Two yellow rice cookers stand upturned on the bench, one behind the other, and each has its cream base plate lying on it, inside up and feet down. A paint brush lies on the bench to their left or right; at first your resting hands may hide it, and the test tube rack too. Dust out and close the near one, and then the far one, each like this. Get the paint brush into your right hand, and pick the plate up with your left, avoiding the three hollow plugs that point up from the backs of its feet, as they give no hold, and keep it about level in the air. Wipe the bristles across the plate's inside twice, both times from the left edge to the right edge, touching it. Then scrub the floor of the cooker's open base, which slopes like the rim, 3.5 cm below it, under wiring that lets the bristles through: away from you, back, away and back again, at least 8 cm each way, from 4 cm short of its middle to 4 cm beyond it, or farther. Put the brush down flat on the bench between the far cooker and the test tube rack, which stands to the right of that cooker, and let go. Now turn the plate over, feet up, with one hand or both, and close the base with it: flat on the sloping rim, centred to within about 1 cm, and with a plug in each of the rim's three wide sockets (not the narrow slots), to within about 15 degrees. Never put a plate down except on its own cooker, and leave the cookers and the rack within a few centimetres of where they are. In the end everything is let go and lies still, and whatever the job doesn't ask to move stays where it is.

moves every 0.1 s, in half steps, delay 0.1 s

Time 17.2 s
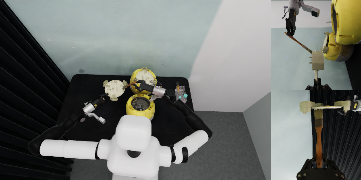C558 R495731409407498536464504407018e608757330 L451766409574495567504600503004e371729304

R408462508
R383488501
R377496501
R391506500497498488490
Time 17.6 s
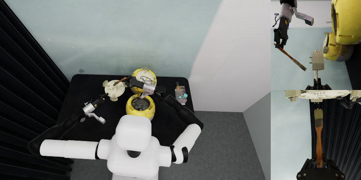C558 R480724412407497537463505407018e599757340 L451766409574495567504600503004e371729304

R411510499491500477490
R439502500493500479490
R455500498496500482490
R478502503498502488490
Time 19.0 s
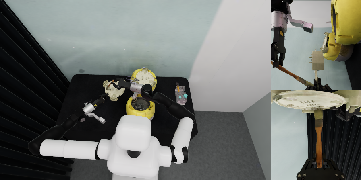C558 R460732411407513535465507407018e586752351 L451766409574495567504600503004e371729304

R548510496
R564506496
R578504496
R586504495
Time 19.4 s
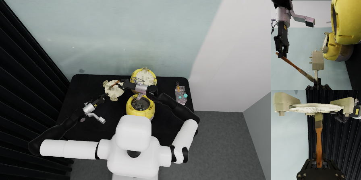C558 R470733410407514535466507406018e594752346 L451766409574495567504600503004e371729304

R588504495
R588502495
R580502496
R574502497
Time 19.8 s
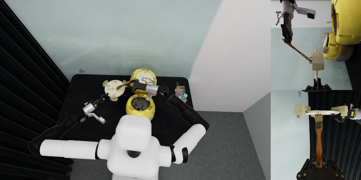C558 R487733409407514535466507406018e605750337 L451766409574495567504600503004e371729304

R554502495
R538502497
R518502496
R506502497
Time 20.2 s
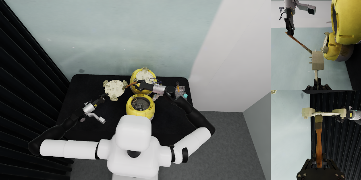C558 R497734409408514536465507407018e611748331 L451766409574495567504600503004e371729304

R506462499
R511424505
R541426491494492497490
R567456469485482494490
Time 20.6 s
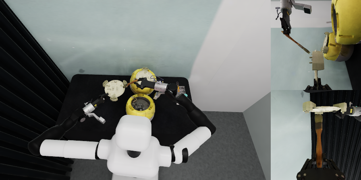C558 R499726408407516533467505406018e612746331 L451766409574495567504600503004e371729304

R592504464479480493490
R598536459477480493490
R594570460477482493490
R586582463477482493490
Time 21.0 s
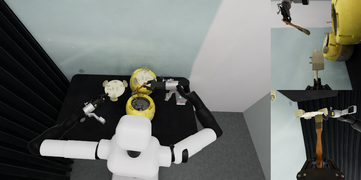C558 R516728399404524515483492402018e618740325 L451766409574495567504600503004e371729304

R563588470481486494490
R543582476488492498490
R520566479494496499490
R509552489
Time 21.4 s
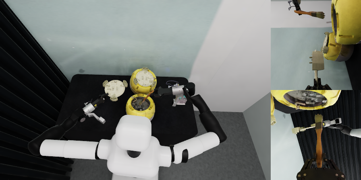C558 R527744393404528504491482402018e621740319 L451766409574495567504600503004e371729304

R499526492
R499512494
R499502496
R500500498
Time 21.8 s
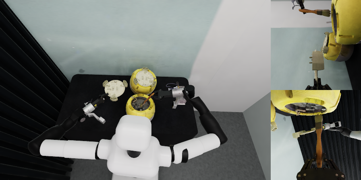C558 R528749392404528503491482402018e621741317 L451766409574495567504600503004e371729304

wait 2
R500520488
R503540479500500498490
R503554475
R503556477
R502544484
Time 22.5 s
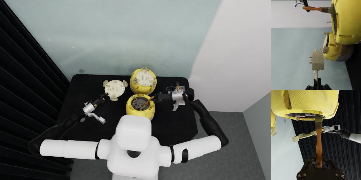C558 R529756389404529504491482402018e623742313 L451766409574495567504600503004e371729304

R501530490
R498514502500500498490
R500508512
R500512534499498496490
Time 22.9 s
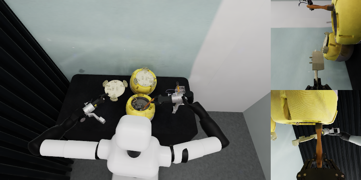C558 R529761388404529504491482402018e623743312 L451766409574495567504600503004e371729304

R502516550
R502518566499500496490
R503518572e471500560
R501516574499500496490e470494562
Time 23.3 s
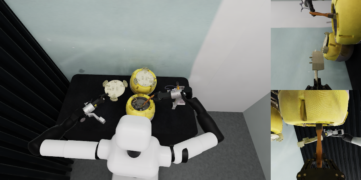C558 R529764398405531502492482402018e618745321 L451766409574495567504600503004e371729304

R503516572
R502512560499500496490
R502510548
R502504530499500496490
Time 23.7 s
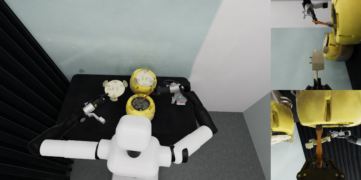C558 R530766410406533502492482402018e613744331 L451766409574495567504600503004e371729304

R500502516
R500498498e506480499
R498498484500500498490e515478490
R501494464
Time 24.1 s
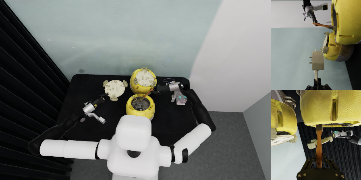C558 R530767413406535502491481402018e611743334 L451766409574495567504600503004e371729304

R497488448501498496490
R497486432
R496484422499498496490
R498486420
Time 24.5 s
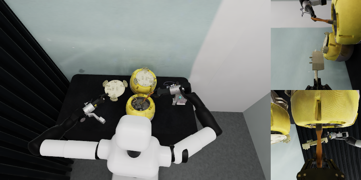C558 R530764403407537502491482402018e617740326 L451766409574495567504600503004e371729304

R496484422499498496490
R496488436
R497490448
R498494470500498498490
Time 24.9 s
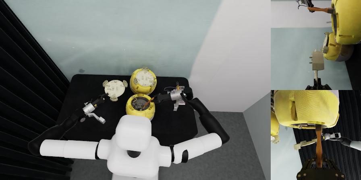C558 R529761389408539501491482402018e623737316 L451766409574495567504600503004e371729304

R500498484
R498500500499500496490
R499502510e496490513
R500508532
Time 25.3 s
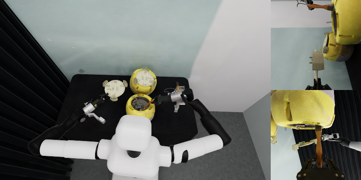C558 R529761387409540501491482402018e623736315 L451766409574495567504600503004e371729304

R503514552499498496490
R501516568
R502516576499500496490
R502516578
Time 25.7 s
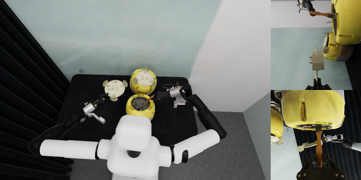C558 R529764398409543500492482402018e619736323 L451766409574495567504600503004e371729304

R502516576499500496490
R502512562
R502510550
R502506530500500498490e483480524
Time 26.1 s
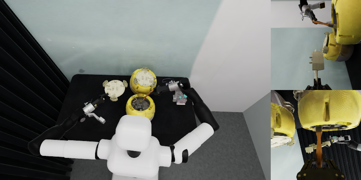C558 R530766410410544499491482402018e613737334 L451766409574495567504600503004e371729304

R500502516e492476515
R502500500501500496490
R500498488
R497492464499498496490
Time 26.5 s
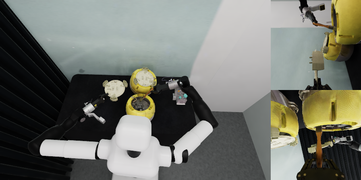C558 R530767413411545500491482402018e611734336 L451766409574495567504600503004e371729304

R497488446
R497484430499498496490
R496482424
R496482422499498496490
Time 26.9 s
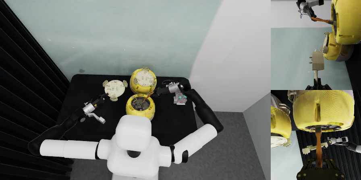C558 R530765403412548499491481402018e617733329 L451766409574495567504600503004e371729304

R496482424e531480444
R496484436e524480453
R497490448501498496490
R498494470
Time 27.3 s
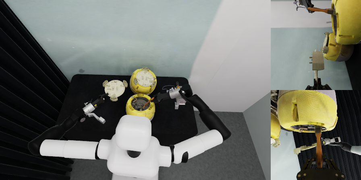C558 R529762390413549498491481402018e622730319 L451766409574495567504600503004e371729304

R500496484
R500484498
R499470504
R498440516500504498490
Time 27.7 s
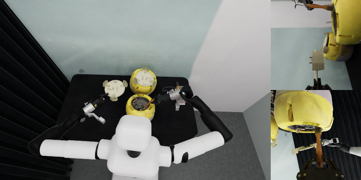C558 R529760386414551498491481402018e623729317 L451766409574495567504600503004e371729304

R499418526499512496490
R499422522504516498490
R498438512504518498490
R498468500502510498490
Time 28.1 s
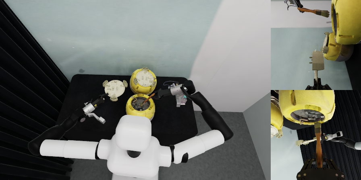C558 R529747391415552506482481404018e622726318 L451766409574495567504600503004e371729304

R499486496
hold
hold
hold
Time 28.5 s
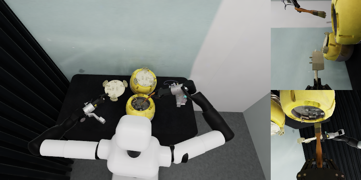C558 R529744390415553508479482404018e623725316 L451766409574495567504600503004e371729304

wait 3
R511512505491514507490
R523524509482528516490
R546548510465546527490
R556560513456558536490
R568574516449564543490
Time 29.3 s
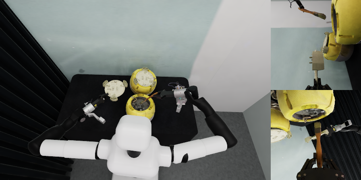C558 R535748393412542522461462416018e626727307 L451766409574495567504600503004e371729304

R575582517444566549490
R577586520442566552490
R575586521442564554490
R570584523443562558490
